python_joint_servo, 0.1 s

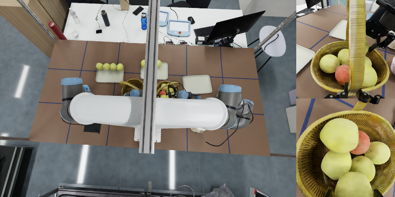R joints 19 -86 121 -72 84 -28, 340 -255 94, 33 8 -94, 91 23 34, 86. L joints -14 -124 -95 -142 -88 -20, 315 -74 129, 23 -67 -70, -92 -39 7, 22. Camera -171 -12 1587, 29 2 -96, 5 -100 0
right.servo_j([0.325, -1.502, 2.104, -1.254, 1.467, -0.480])
right.gripper.move(0.086)
left.servo_j([-0.242, -2.159, -1.653, -2.476, -1.541, -0.351])
left.gripper.move(0.022)

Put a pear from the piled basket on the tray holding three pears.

right.servo_j([0.327, -1.498, 2.097, -1.249, 1.468, -0.481])
right.gripper.move(0.046)
left.gripper.move(0.000)
